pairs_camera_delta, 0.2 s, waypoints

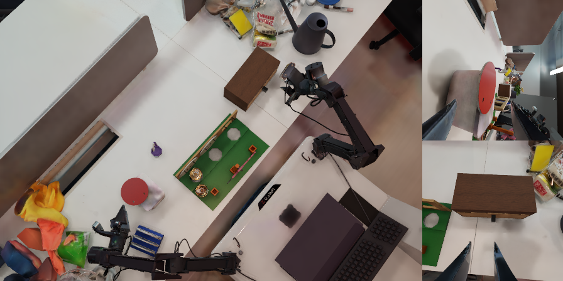R 294 -217 1368, -53 -17 83, 57 -80 20, 28. L -341 278 1355, 8 -86 50, 10 -49 -87, 68. Camera 1498, 0 -24 -97

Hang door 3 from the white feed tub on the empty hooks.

R: position x=+0 y=+0 z=+0 rotation rx=-0.1 ry=+0.0 rz=+0.0 grip=+1 | L: position x=-2 y=-2 z=+3 rotation rx=+4.3 ry=+4.3 rz=-3.6 grip=+1
